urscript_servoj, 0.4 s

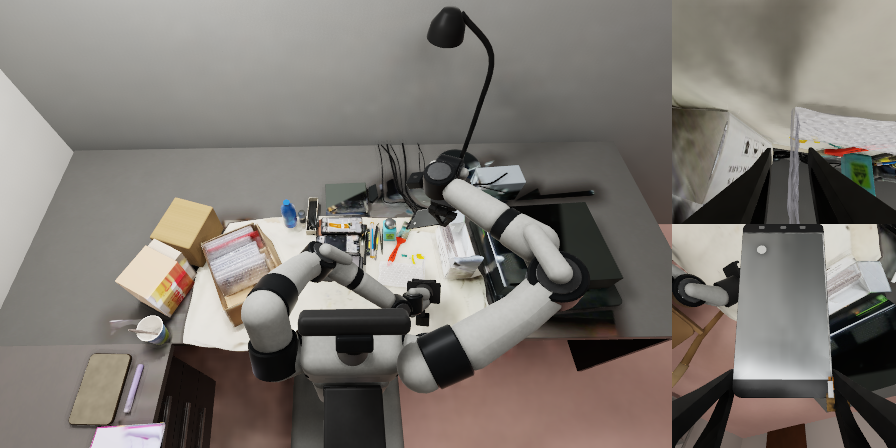R joints -109 61 -86 -111 8 70 -95, 352 -267 400, -10 -16 -98, 86 -52 0, 72. L joints -52 -22 -118 -77 -64 36 -62, 298 -262 50, 63 -24 -74, 17 97 -17, 28. Camera -182 25 1226, 52 0 -85, -2 -100 -1
servoj([-1.8980, 1.0722, -1.5050, -1.9346, 0.1313, 1.2160, -1.6523]) # right
rq_move(52) # right
servoj([-0.9060, -0.3923, -2.0553, -1.3468, -1.1238, 0.6333, -1.0907]) # left
rq_move(174) # left

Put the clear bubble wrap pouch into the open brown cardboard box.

rq_move(168) # right
servoj([-0.9037, -0.3917, -2.0563, -1.3383, -1.1238, 0.6344, -1.0885]) # left
rq_move(172) # left
